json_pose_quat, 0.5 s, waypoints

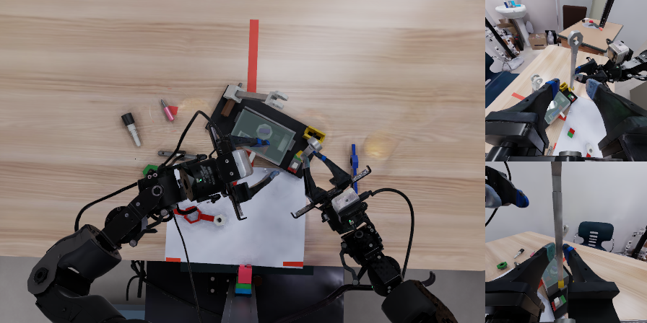R 312 -99 197, 82 55 16, 56 -83 -1, 12. L 296 -25 265, 34 -88 -33, -93 -36 -1, 45. Camera 222 20 1209, 7 0 -100, 4 -100 0
{"right": {"position": [0.312, -0.099, 0.197], "rotation": [0.226, -0.620, -0.185, -0.728], "gripper": 0.012}, "left": {"position": [0.296, -0.025, 0.265], "rotation": [0.325, 0.672, -0.463, 0.478], "gripper": 0.045}}

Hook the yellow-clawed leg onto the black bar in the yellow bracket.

{"right": {"position": [0.313, -0.098, 0.199], "rotation": [0.227, -0.618, -0.189, -0.729], "gripper": 0.000}, "left": {"position": [0.302, -0.053, 0.267], "rotation": [0.330, 0.670, -0.469, 0.471]}}
